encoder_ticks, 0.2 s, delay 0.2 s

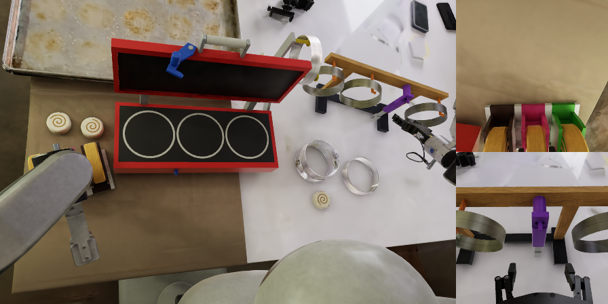R joints 56 104 -54 -91 102 39 -8, 461 -621 178, 76 -20 -62, -26 -96 0, 69. L joints 10 116 -14 -125 4 -30 -68, 334 322 107, 21 10 -97, -27 96 4, 35. Camera 153 203 864, 29 -31 -91, -11 -95 29
2682,3228,1430,1015,3212,2492,1962,69,2166,3363,1891,626,2098,1711,1276,35

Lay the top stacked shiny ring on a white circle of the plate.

2682,3228,1430,1015,3212,2492,1962,69,2170,3367,1838,702,2024,1694,1249,33
